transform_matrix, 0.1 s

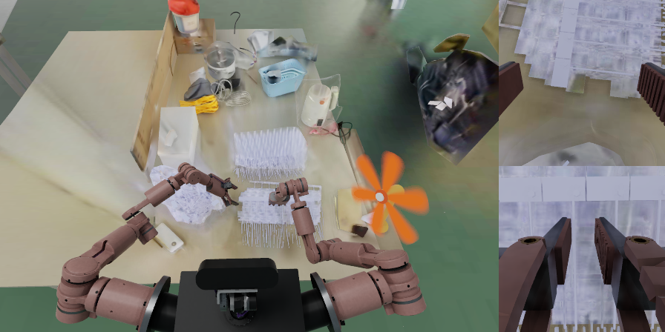R 479 -169 40, 30 -2 -95, -6 -100 1, 18. L 500 24 86, 4 -61 -79, -100 -6 0, 81. Camera -138 -23 1267, 57 -1 -82, -2 -100 0
right matrix: 0.952 -0.055 0.300 0.479 -0.051 -0.998 -0.022 -0.169 0.301 0.006 -0.954 0.040; gripper: 0.018
left matrix: 0.051 -0.998 0.036 0.500 -0.792 -0.062 -0.608 0.024 0.609 0.003 -0.793 0.086; gripper: 0.081

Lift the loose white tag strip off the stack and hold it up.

right matrix: 0.953 -0.050 0.300 0.481 -0.045 -0.999 -0.021 -0.167 0.300 0.006 -0.954 0.038
left matrix: 0.050 -0.998 0.035 0.500 -0.791 -0.061 -0.609 0.024 0.610 0.003 -0.793 0.086
